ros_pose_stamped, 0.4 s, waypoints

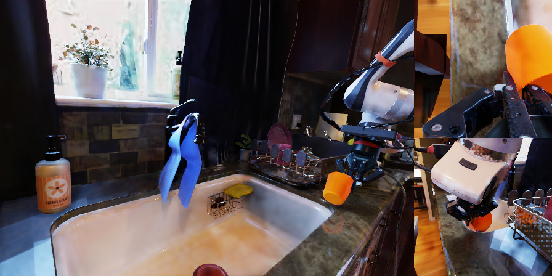R 309 -165 285, -1 52 -85, 100 -1 -2, 7. Camera 140 574 516, 76 -62 -18, -62 -78 8
pose: {position: {x: 0.3093, y: -0.1646, z: 0.2853}, orientation: {x: -0.685, y: -0.676, z: -0.188, w: 0.197}}
gripper: {position: 0.0075}

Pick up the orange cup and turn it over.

pose: {position: {x: 0.2750, y: -0.0563, z: 0.2789}, orientation: {x: -0.674, y: -0.612, z: -0.312, w: 0.271}}
gripper: {position: 0.0000}
